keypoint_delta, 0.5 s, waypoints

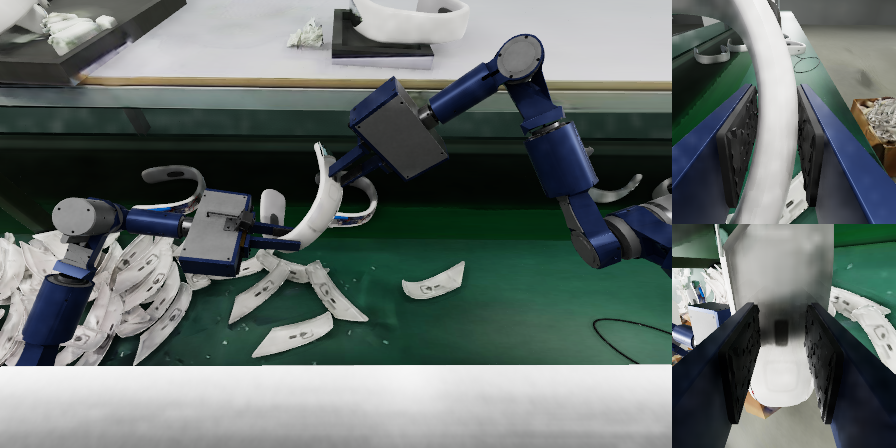R 9 364 409, -73 68 5, 68 73 -1, 24. L -78 437 312, 98 21 1, 1 1 -100, 19. Base. Head 0 51. Camera 676, 0 78 62, 100 0 0

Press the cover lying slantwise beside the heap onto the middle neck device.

R500499507502504499496497499 L500498502500499516501498477 B500500500
